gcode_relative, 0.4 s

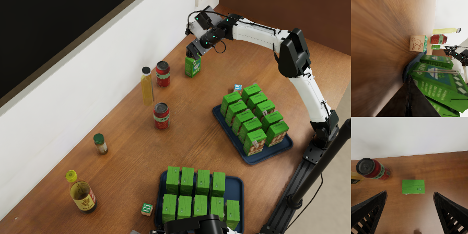R 594 -289 160, 57 -10 -82, -12 -99 3, 89. L 301 339 19, 46 -76 -46, 23 -40 89, 0. Camera 78 580 1101, 33 -47 -82, -82 -58 0

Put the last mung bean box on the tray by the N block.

T1 G91 G1 X7.3 Y-11.2 Z-23.5 A-0.2 B0.3 C-0.4 S89.9
T2 G91 G1 X0.0 Y0.0 Z1.0
